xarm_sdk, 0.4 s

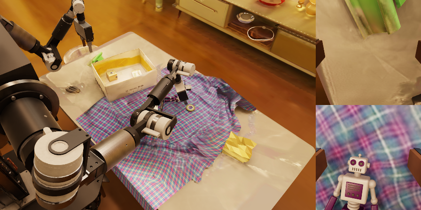R 722 -153 21, 34 -4 -94, -47 -87 -13, 64. L 480 461 132, -4 -2 -100, 0 -100 2, 74. Camera 12 -788 1014, 42 52 -75, 77 -63 0
right.set_servo_cartesian([722.2, -153.5, 21.4, -172.2, -18.2, -30.5])
right.set_gripper_position(739)
left.set_servo_cartesian([479.9, 460.5, 131.6, 179.1, 2.1, -0.2])
left.set_gripper_position(850)

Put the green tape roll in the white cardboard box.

right.set_servo_cartesian([717.0, -167.8, 54.5, -173.7, -19.7, -23.1])
